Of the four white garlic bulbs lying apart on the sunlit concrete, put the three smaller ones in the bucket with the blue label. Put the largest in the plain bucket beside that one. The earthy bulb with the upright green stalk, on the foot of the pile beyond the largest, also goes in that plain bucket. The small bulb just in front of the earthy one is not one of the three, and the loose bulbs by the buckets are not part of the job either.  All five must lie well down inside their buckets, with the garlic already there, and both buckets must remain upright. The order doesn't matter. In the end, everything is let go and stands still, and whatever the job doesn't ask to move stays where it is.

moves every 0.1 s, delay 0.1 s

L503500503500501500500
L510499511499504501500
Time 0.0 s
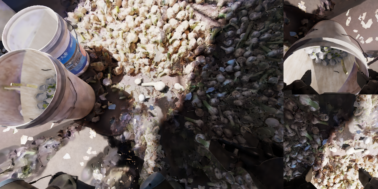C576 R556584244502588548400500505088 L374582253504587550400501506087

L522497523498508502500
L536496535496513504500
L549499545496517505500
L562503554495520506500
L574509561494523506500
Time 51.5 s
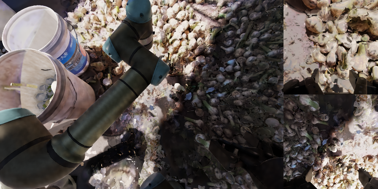C576 R556584244502588548400500505088 L510647340511598517516482597062

L608562423499522501500
L595554431499519501500
L563540445500514501500
L538528464499508501500
L532523469500507501500
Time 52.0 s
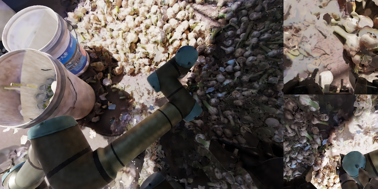C576 R556584244502588548400500505088 L549668312513598513542483589062

L507509493
L501503500
L500503500
L500503500
L500503500
L500502500
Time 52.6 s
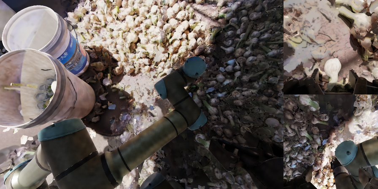C576 R556584244502588548400500505088 L554672307513598512545483588062

hold
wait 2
L501506500500500500506
L502512501500500500506
L502510501500500500505
L501511501
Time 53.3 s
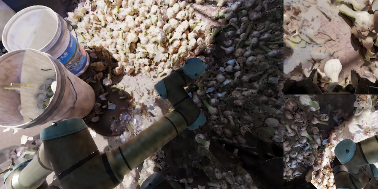C576 R556584244502588548400500505088 L554675307513598512545483588068

L501509502
L501510502
L501509501
L501509502
L501510502
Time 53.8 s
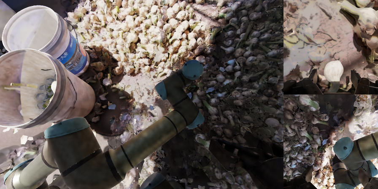C576 R556584244502588548400500505088 L555679308513598512545484588068

L501507501
L501505502
L501505502
L501507502
L500505501
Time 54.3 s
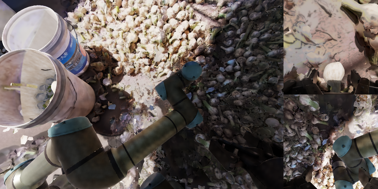C576 R556584244502588548400500505088 L555682308513598512545484588068

L500504501
L500503501
L500503501500500500460
L500502501500500499460
L500500501500500499460
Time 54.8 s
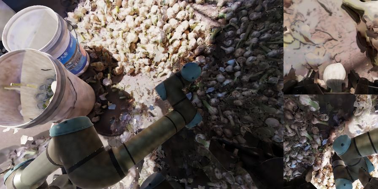C576 R556584244502588548400500505088 L556684308513598512545483588057

L499500501500500500460
L498497500500500500460
L499497501500500500460
L499496500500500500460
L500493500
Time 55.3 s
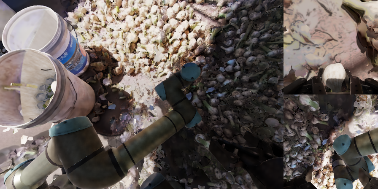C576 R556584244502588548400500505088 L555684308513598512545483588043

L499489500
L499483500
L500484500
L500490500
L500495501
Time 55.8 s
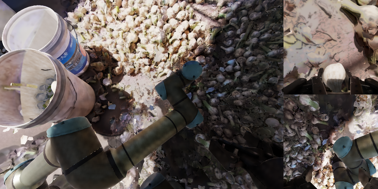C576 R556584244502588548400500505088 L555681308513598512545484588043

L500496501
L500496501
L500496500
L500496500
L500498500
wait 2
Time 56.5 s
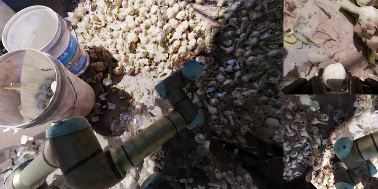C576 R556584244502588548400500505088 L555680308513598512545483588043

hold
L491493510500497499490
L464473537500492499490
L422445573501484498490
L375417602503476497490
L407439571503482497490
L381430572503479498490
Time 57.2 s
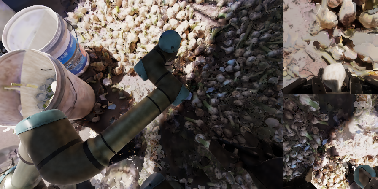C576 R556584244502588548400500505088 L525659334513598517526480595043

L343414574503474497490
L358423565503476498490
L347420548504476497490
L322415533504473498490
L341424528503476498490
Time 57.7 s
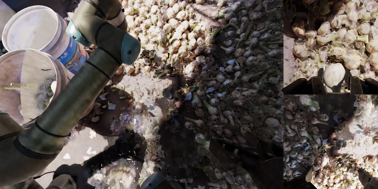C576 R556584244502588548400500505088 L464626362509596526490475596043

L351429506503477498490
L348430492504476499490
L365439491503479499490
L394450481503483499490
L411461478502486499490
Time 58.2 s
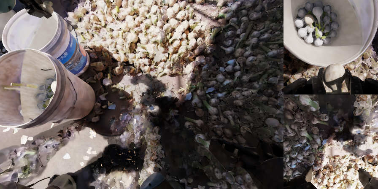C576 R556584244502588548400500505088 L395593364500594534456470585043

L410461476502486499490
L462483488501494500490
L492496497
hold
hold
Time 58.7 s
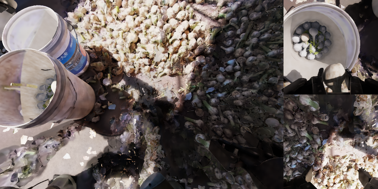C576 R556584244502588548400500505088 L371582358497593536445469577043

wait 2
L503523503496499500490
L509581509485498501490
L515650509473497503490
L512621505478498503490
L511629494477498503490
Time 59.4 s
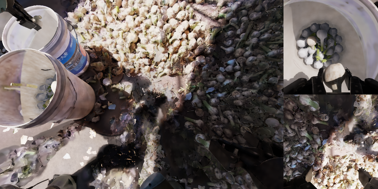C576 R556584244502588548400500505088 L374606360495598521443480580043

L510629485476498504490
L509611486480498503490
L505563488488499502490
L501524495496499501490
L501518496496500500490
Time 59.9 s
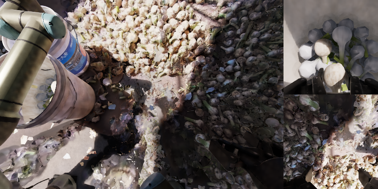C576 R556584244502588548400500505088 L378655356490599490442502581043

L501503500
hold
L499503500
L499504499
L500503499
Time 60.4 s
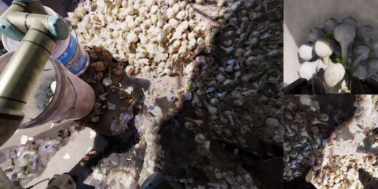C576 R556584244502588548400500505088 L378657355490599488442504581043

L500502500
hold
hold
hold
L500499500500500500515
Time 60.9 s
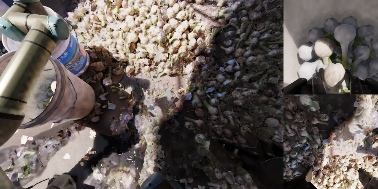C576 R556584244502588548400500505088 L378657355490599488442504581043

L500499500500500500515
L500499500501500500515
L500499500501500500508
hold
L500497500
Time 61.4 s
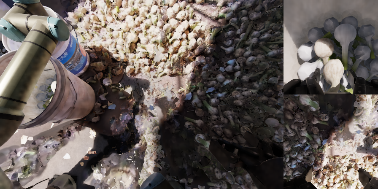C576 R556584244502588548400500505088 L378658355490599488442504581058

L500498500
hold
hold
L490459503505500498500
L466368500517500494500
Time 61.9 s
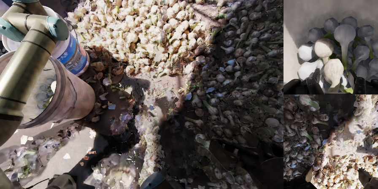C576 R556584244502588548400500505088 L378656355490599489442503581058

L468377499516500495500
L457340483522500494500
L465371476518501496500
L470389478516501497500
L492470492504501499500
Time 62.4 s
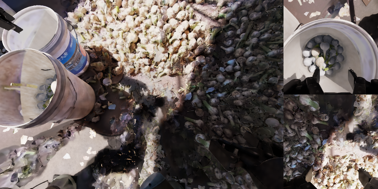C576 R556584244502588548400500505088 L362598351498599516441486580058

L501503501
hold
L500504501
L500503500
L500503500
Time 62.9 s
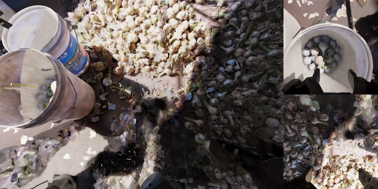C576 R556584244502588548400500505088 L360591349499598520442483580058

hold
hold
hold
hold
hold
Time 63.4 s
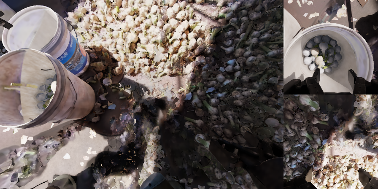C576 R556584244502588548400500505088 L360591349499598519442484580058

hold
hold
hold
hold
hold
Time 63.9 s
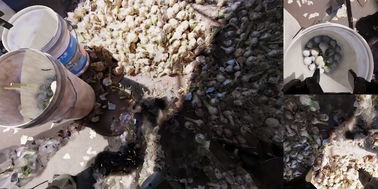C576 R556584244502588548400500505088 L360591349499598519442484580058

hold
hold
hold
hold
hold
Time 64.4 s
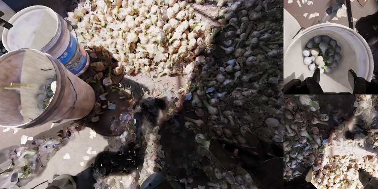C576 R556584244502588548400500505088 L360591349499598519442484580058

done
